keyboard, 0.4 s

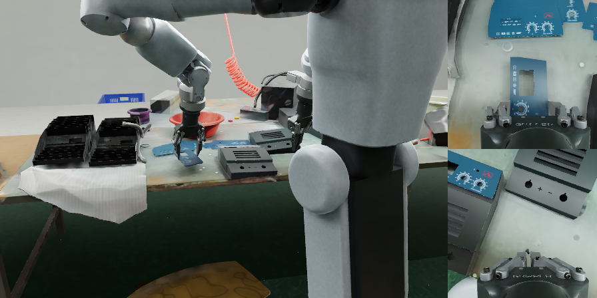R 232 395 1161, -13 97 20, 82 0 57, 7. L -118 412 1134, -11 96 26, 92 0 38, 61. Camera 449, 0 32 95, 100 0 0

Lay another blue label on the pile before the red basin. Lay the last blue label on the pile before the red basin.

R> a7 r8 w8 i1 j1 x7 L> a4 w11 x6
